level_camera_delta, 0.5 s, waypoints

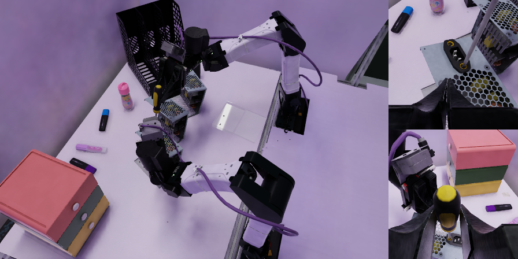R -110 635 607, -57 -6 -82, -82 -4 58, 26. L -145 773 543, -29 20 94, 96 0 29, 0. Camera 942, 0 80 60, 100 0 0

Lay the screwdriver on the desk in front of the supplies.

R499531500498545485474 L500500500500500500501
